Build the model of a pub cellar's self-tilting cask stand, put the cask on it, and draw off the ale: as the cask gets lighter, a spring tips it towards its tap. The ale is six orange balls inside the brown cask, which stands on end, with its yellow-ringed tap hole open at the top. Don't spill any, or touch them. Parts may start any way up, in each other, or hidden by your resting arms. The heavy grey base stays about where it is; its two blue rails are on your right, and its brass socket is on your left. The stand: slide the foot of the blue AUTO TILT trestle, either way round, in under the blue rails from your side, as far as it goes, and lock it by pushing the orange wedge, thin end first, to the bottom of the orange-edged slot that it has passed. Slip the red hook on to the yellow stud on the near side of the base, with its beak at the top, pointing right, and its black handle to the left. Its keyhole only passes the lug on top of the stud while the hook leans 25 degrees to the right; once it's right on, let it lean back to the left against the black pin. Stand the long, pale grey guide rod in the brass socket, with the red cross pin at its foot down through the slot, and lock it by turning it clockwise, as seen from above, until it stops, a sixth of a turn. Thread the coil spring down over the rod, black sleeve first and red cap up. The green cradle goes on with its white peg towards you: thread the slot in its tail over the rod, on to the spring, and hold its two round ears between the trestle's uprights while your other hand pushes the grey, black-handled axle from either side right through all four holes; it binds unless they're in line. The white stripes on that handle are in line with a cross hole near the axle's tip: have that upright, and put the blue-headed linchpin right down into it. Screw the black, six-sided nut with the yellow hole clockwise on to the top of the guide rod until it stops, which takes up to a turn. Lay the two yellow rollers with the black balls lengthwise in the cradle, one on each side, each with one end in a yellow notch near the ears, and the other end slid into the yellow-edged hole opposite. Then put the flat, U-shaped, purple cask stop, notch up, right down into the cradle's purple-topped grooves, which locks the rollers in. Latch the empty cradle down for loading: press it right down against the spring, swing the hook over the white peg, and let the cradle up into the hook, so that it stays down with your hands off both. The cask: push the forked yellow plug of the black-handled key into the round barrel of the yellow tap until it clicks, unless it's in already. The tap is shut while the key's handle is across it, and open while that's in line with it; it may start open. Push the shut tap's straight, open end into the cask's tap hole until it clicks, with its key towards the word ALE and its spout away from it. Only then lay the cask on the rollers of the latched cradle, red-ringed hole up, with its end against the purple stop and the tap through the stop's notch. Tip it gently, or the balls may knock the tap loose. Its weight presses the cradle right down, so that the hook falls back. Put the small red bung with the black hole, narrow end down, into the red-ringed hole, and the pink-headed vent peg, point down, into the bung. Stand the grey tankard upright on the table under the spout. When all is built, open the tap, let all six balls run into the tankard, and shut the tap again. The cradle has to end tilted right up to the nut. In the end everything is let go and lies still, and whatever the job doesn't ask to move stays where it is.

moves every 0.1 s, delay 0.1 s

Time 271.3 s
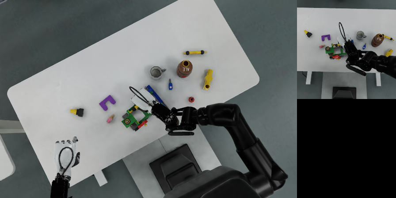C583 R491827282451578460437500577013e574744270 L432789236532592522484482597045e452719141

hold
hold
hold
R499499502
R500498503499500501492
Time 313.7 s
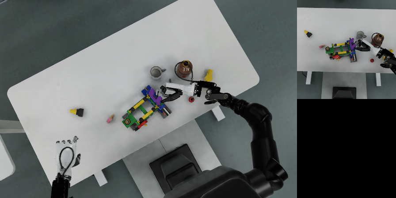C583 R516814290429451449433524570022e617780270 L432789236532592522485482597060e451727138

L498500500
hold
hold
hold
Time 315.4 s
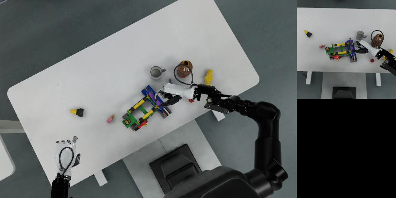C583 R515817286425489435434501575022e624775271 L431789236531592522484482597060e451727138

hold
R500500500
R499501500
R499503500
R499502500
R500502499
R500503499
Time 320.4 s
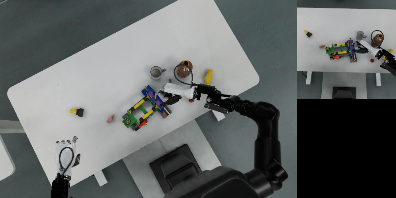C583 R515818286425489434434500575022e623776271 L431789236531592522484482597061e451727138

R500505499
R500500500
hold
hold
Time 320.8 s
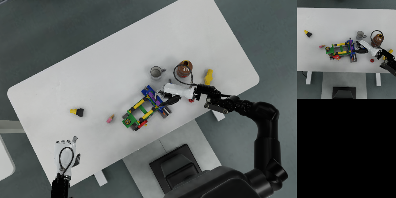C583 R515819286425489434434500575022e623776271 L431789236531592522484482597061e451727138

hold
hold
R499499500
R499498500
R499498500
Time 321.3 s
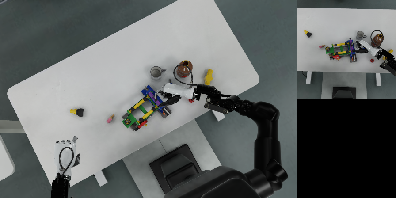C583 R515819286425489434434500575022e623776271 L431789236531592522484482597061e451727138

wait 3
R500500500
R500501500
R500503500
R500503500
R500503499
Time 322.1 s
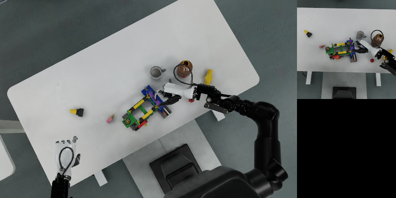C583 R515818286425489435434499575022e623775271 L431789236531592522484482597061e451727138

R500504499501499499490
R500505499
R500500500500500500490
hold
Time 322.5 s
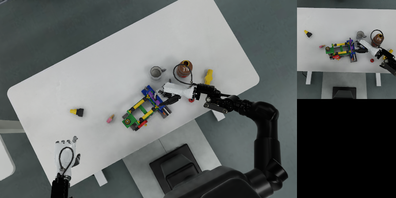C583 R515818286425490434434499575022e622776271 L431789236531592522484482597061e451727138

hold
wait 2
R501500499
R501498499
R502499498501499499490
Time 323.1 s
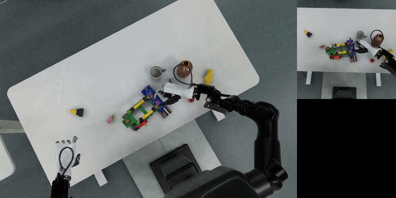C583 R515818286425490434434499575022e623775271 L431789236531592522484482597061e451727138

R502499498501499498490
R501499499
hold
hold
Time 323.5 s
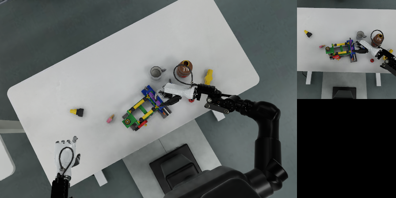C583 R516818286426491434434500575022e623775272 L431789236531592522484482597061e451727138

hold
R500501499
hold
R500502499
R500502500
R500503500
R500504499
R500505499
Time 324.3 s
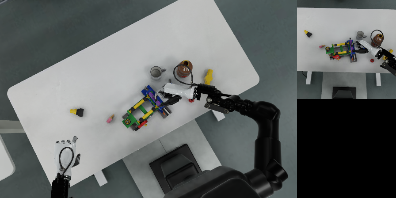C583 R516818286426491433433499574022e623775272 L431789236531592522484482597061e451727138

R500504499
R500504500
R500504500
R500505499
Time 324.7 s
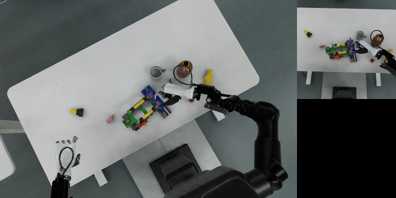C583 R515819286426491433433499574022e623775272 L431789236531592522484482597061e451727138

R501505499
R501505499
R501506499
R500500500
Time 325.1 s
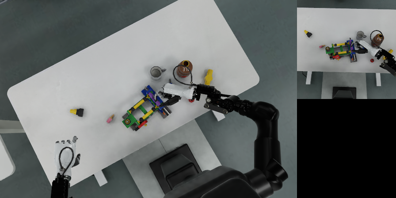C583 R515819285426491433433499574022e623776271 L431789236531592522484482597061e451727138

R500500500500500500490
R501500500
hold
hold
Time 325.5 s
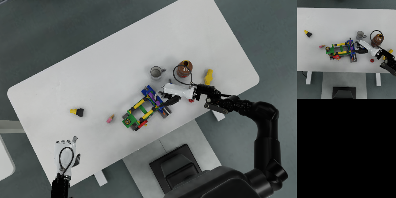C583 R515819285426491433433499574022e623776271 L431789236531592522484482597061e451727138

R500501500
R500502500
R500503500
R500503499
R500504499
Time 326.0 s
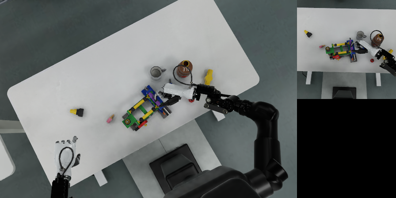C583 R515819285426491433433498574022e622776271 L431789236531592522484482597061e451727138

R500505500
R500500500
R500500500500500500490
hold
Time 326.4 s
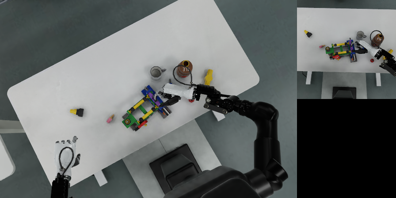C583 R515819285426491433433498574022e622776271 L431789236531592522484482597061e451727138

hold
hold
R499499501500501499490
R497498502499501498490
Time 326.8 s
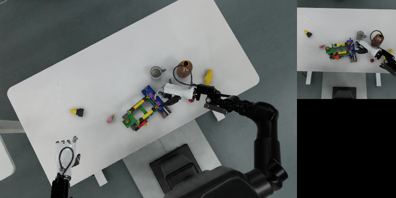C583 R515819285426491433433498574022e622776271 L431789236531592522484482597061e451727138

R498498502
R499499502
hold
hold
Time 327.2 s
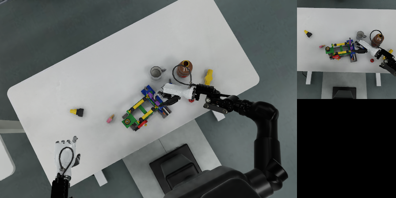C583 R515819285426491434433500575022e622775272 L431789236531592522484482597061e451727138

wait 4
R500500501
R500501501
R500502501
R500502501
R500500500
hold
R501500500
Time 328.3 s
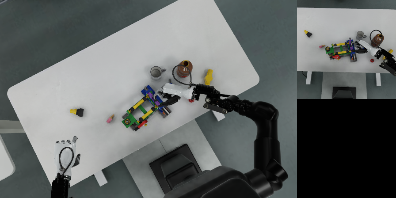C583 R514819285426491434433500575022e622776272 L431789236531592522484482597061e451727138

hold
R501501500
R500502500
R500503500
R500503500
R501504500
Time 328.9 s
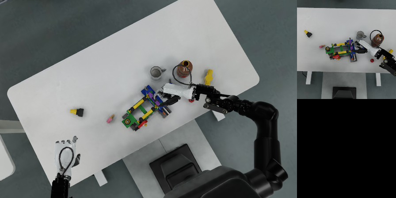C583 R515819286426491434433499575022e622776272 L431789236531592522484482597061e451727138

R500500500
hold
R501500500
hold
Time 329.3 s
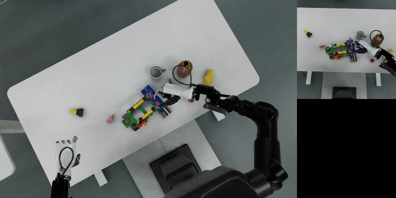C583 R514819285426491434434500575022e622776272 L431789236531592522484482597061e451727138

hold
R501499500
R502498500
R504498500
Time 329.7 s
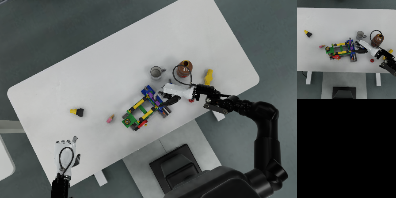C583 R515819285426491434434500575022e623775272 L431789236531592522484482597061e451727138

R504499501
R503500501
hold
hold
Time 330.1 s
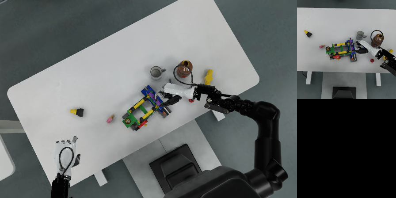C583 R516819286426491434433499575022e623775272 L431789236531592522484482597061e451727138

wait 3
R501502500
R501503500
R501503500
R500504500
R500505500
R501506500
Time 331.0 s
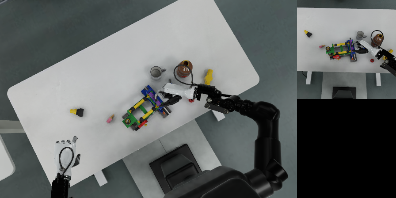C583 R516819286426491434433499575022e623775272 L431789236531592522484482597061e451727138

R500500500
R500500500500500500490
R500500500
hold
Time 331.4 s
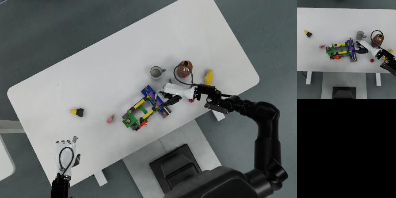C583 R516819286426490434433499575022e623775271 L431789236531592522484482597061e451727138

hold
R499501500
R499502500
R499503500
R500503500
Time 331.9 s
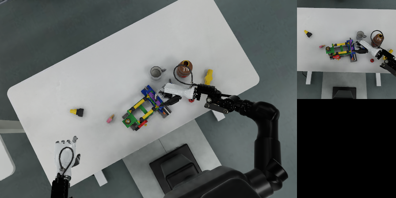C583 R516819286426490434433499575022e623776271 L431789236531592522484482597061e451727138

R500503500
R500503499
R500504499
R500503500
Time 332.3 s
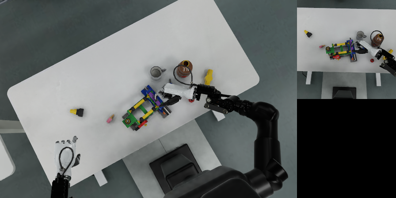C583 R515820286426490434433499575022e623776271 L431789236531592522484482597061e451727138

R500503500
R500503500
R500504499
R500503499
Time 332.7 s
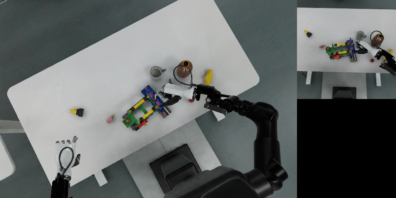C583 R515821286426490434433499575022e622777271 L431789236531592522484482597061e451727138

R500503500
R500504499
R500504499
R500503499
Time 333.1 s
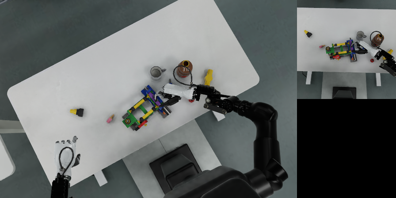C583 R515822285426490434434499575022e622777271 L431789236531592522484482597062e451727138

R500503499e501506496
R500504499e500507496
R500505499
R500503499
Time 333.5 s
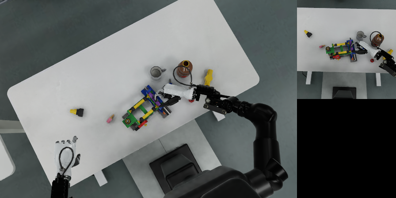C583 R515822285426490434433499575022e622779270 L431789236531592522484482597062e451727138

R500503499
R500504499
R500504499
R500503499
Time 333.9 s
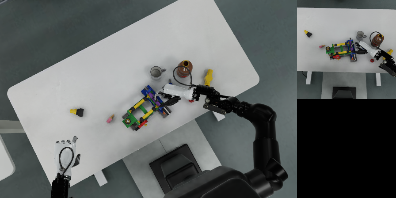C583 R515823285426490434434499575022e621779270 L431789236531592522484482597062e451727138

R500503499
R500504499
R500504499
R500504499
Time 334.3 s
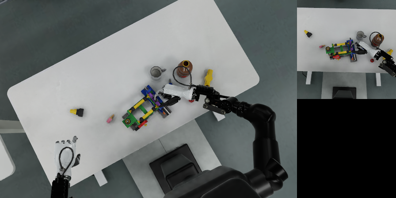C583 R515824285426490434433499575022e621780269 L431789236531592522484482597062e451727138

R501504499
R500500500
hold
hold
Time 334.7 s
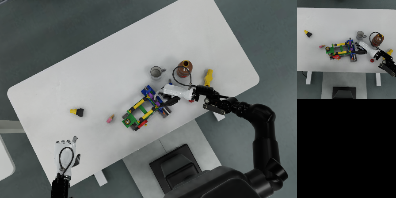C583 R515824285426490434434499575022e621780269 L431789236531592522484482597062e451727138

hold
hold
R500500500500500501519
R500500500500500501519
R500501500500500500514
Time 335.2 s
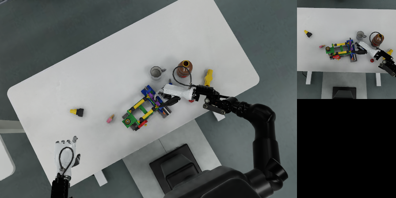C583 R515824285426490434434499575025e621780269 L431789236531592522484482597062e451727138

hold
R499499499
R499498499
hold
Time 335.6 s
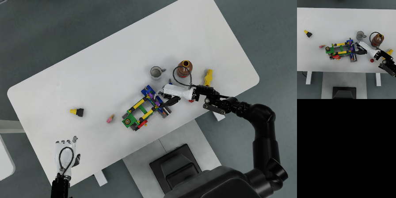C583 R515824285426490434434499575030e621780269 L431789236531592522484482597062e451727138

R499488499
R498476499
R499470501
R499472502
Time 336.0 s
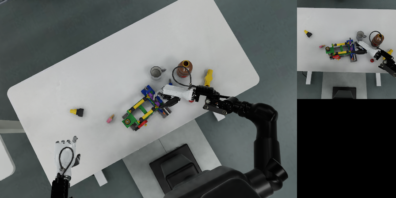C583 R514819284426490433433499574030e623777270 L431789236531592522484482597062e451727138

R500484502
R501494502
R501499502
hold
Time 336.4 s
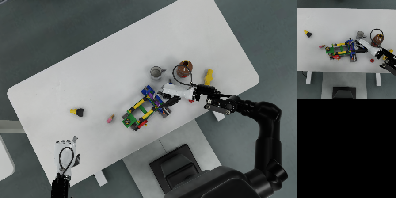C583 R514813284426490434433499575030e625773272 L431789236531592522484482597062e451727138

hold
R501492504508498497500
R502485507515495494500
R504482514527492490500
R505486518535490486500
R504488521538489486500
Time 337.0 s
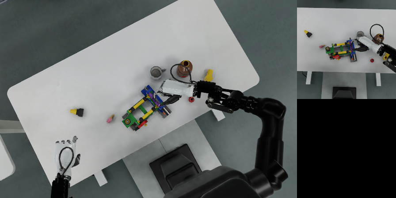C583 R516810287433520428426487566030e625766275 L431789236531592522484482597062e451727138

R504493521539488486500
R503499520539488486500
R502502519539488486500
R502506517538488486500
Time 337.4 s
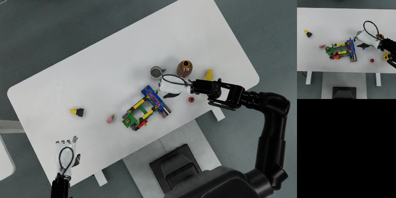C583 R518811295456571445411475539030e622754279 L431789236531592522484482597062e451727138

R501510516538487486500
R501516514538487485500
R500519513538488485500
R499525510534488487500
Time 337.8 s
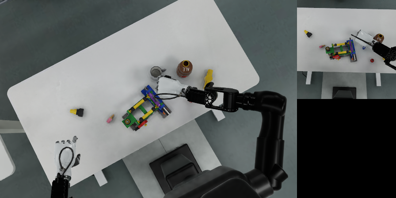C583 R521818304482598491402483509030e616749280 L431789236531592522484482597062e451727138

R498531509531488488500
R499530506522492491500e469504500
R498526500513495494500e470502499
R491506500507497499500
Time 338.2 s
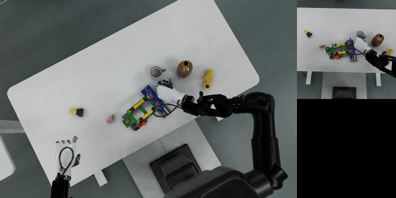C583 R523831308497596529400500492030e606750280 L431789236531592522484482597062e451727138

R494500498
hold
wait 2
R508508501
R516517501
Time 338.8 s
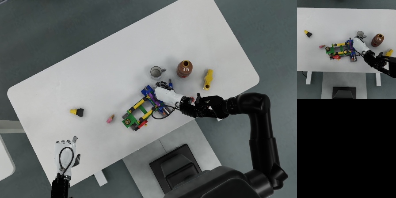C583 R522832308497594533401500490030e603751280 L431789236531592522484482597062e451727138

R527528501500502499500
R529531501e500509499
R521531500e492509498
R504522501
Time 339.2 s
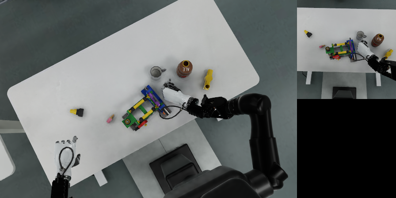C583 R532843309498594534400501492030e605755280 L431789236531592522484482597062e451727138

R500520500
R502519500
R500511499500500500467
R501505498500501500467e493501499
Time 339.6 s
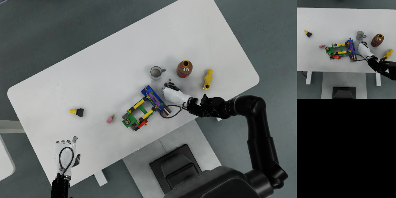C583 R532849310497594534400500492024e602759279 L431789236531592522484482597062e451727138

R501503498499500499487e494498500
R499502498499499499487
R500502497499500500487
R500502497
